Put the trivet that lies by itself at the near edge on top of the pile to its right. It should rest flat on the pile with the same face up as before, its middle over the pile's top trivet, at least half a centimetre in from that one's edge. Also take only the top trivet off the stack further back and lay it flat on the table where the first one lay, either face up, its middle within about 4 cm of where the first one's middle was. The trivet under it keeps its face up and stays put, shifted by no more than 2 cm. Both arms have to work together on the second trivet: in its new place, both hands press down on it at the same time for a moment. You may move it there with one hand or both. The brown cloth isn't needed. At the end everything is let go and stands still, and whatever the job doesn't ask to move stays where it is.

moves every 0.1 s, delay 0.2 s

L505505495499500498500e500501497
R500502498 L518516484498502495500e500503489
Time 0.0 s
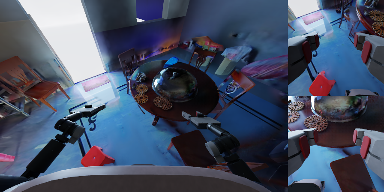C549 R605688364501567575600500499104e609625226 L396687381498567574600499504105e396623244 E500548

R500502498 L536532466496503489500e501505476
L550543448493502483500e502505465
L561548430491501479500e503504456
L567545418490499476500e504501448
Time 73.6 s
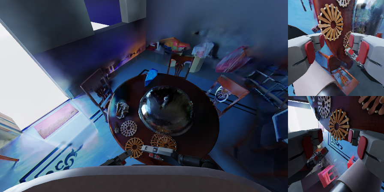C549 R507708294433568529561573471079e607625212 L471709285554568549550426546079e396609184 E500548

hold
hold
hold
hold
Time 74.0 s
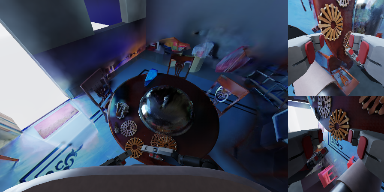C549 R507708294433568529561573471079e607625212 L471709285554568549550426546079e396609184 E500548

done
